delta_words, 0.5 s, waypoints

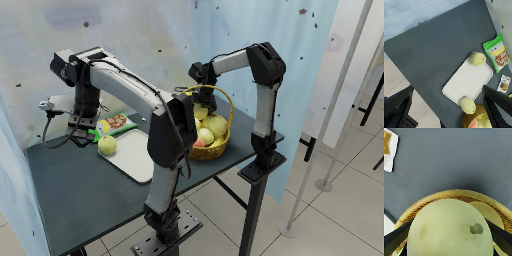R 30 618 1000, -22 96 19, 97 20 11, 76. L -309 425 597, -35 91 24, -6 -27 96, 98. Camera 719, 0 58 82, 100 1 0

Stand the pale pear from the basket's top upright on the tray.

R left 5 up 33 away 7 tipaway 3 ccw 1 tipleft 2 close 10 L right 0 tipaway 0 open 1
